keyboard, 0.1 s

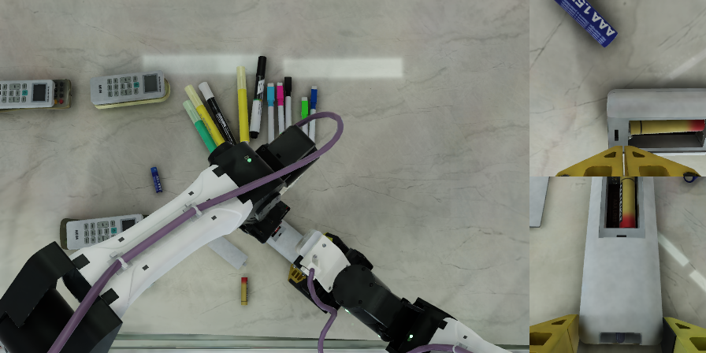R 57 834 34, -57 67 47, 64 0 77, 44. L -32 809 102, -2 100 -3, 78 0 -63, 0. Camera 847, -1 98 20, 100 1 0

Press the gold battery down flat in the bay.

R> x10 L> d2 r2
